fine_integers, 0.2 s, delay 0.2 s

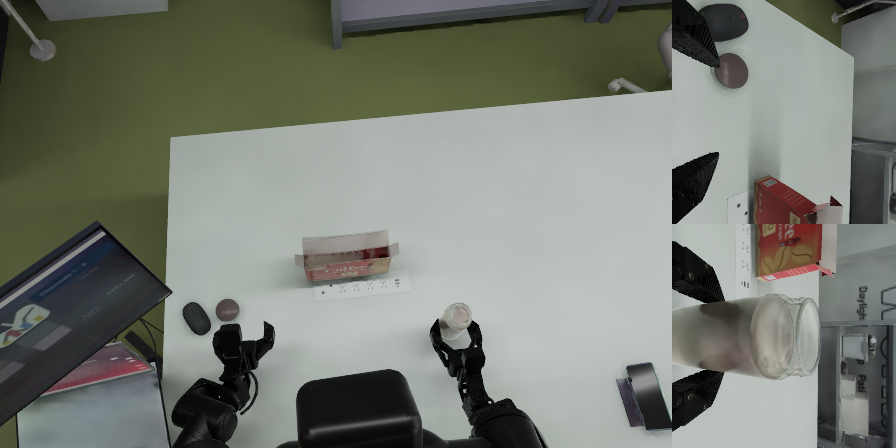R 342 -311 90, 92 -1 -39, -1 -100 1, 70. L 386 244 116, 76 -2 -65, 0 -100 2, 95. Camera 70 10 1468, 39 -2 -92, -10 -99 -2
34201,-31099,8955,26110,-31,17232,7011,38562,24449,11638,28328,57,13125,9460

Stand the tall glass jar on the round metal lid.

35088,-20090,9522,27040,3348,18080,2910,33624,19462,14764,26605,-4031,12998,9460
